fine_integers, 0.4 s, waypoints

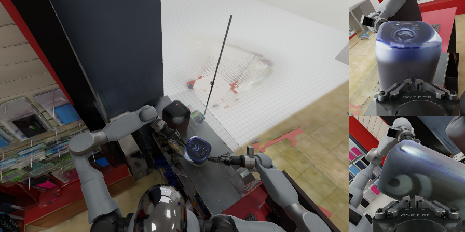R 356 -229 256, 5 100 -7, 71 -9 -69, 10. L 431 -88 267, -31 -76 -57, -77 55 -31, 10. Camera -64 -28 1143, 64 1 -77, 4 -100 2
35649,-22939,25601,-15653,-6146,-6484,1044,43056,-8754,26667,8875,-21403,8603,983

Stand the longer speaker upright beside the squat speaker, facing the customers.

38027,-23642,26425,-15749,-5970,-6632,1244,44353,-10854,27312,8707,-21268,8726,1212
